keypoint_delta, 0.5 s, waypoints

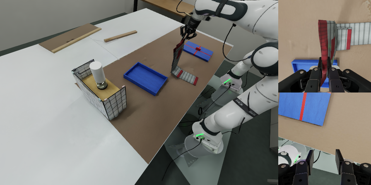R 998 389 1189, 0 100 0, 37 0 93, 40. L 390 422 828, -10 99 7, 79 12 -60, 12. Camera 717, 9 81 58, 99 -11 0

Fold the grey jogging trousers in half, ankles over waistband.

R500500500 L566391443483498515502499500
